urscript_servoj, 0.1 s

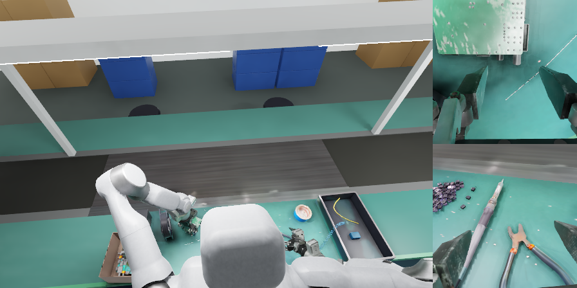R joints -22 -17 -79 136 57 23 23, 292 -287 114, 77 28 -58, 34 -94 0, 87. L joints 122 70 -49 -110 -137 24 -9, 355 180 37, -5 -5 -100, -54 -84 7, 54. Camera -124 46 1228, 68 -3 -73, -7 -100 -2
servoj([-0.3808, -0.2928, -1.3734, 2.3722, 0.9872, 0.3936, 0.4099]) # right
rq_move(4) # right
servoj([2.1225, 1.2274, -0.8639, -1.9211, -2.3902, 0.4256, -0.1632]) # left
rq_move(100) # left

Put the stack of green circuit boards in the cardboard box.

rq_move(0) # right
servoj([2.1741, 1.2446, -0.8681, -1.8826, -2.3858, 0.4106, -0.1656]) # left
rq_move(99) # left
